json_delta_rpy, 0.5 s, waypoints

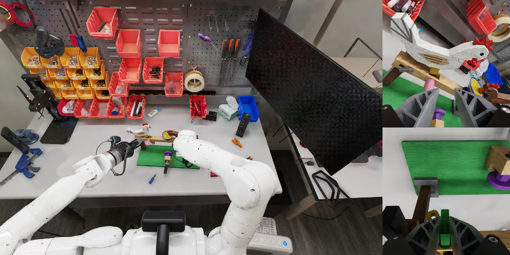R 497 -63 157, 50 -1 -86, 5 100 2, 10. L 469 168 230, 78 -45 -43, -2 -70 71, 19. Camera -81 -61 1046, 62 -2 -78, 0 -100 3

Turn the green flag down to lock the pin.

{"right": {"position": {"x": 0.9, "y": -0.9, "z": 1.2}, "rotation": {"roll": 0.1, "pitch": -0.1, "yaw": 0.1}, "grip": 0.32}, "left": {"position": {"x": 0.0, "y": -0.2, "z": 0.0}}}
